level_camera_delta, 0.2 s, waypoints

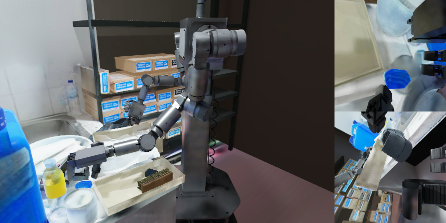R -244 537 1329, -17 0 -99, -14 -99 2, 113, tips -60 -33 151, -97 -161 147, -73 -182 144, -6 -90 64. L -324 537 705, -6 100 8, -71 2 -70, 83, tips -59 66 139, -75 157 130, -55 186 130, -11 105 32. Base. Camera 581, 0 34 94, 100 0 0

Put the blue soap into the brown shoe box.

R500500500500500500501t500499500i500500500m500500500r500500500 L509518500500504499501t500500500i500500500m500499500r500500500 B500500501
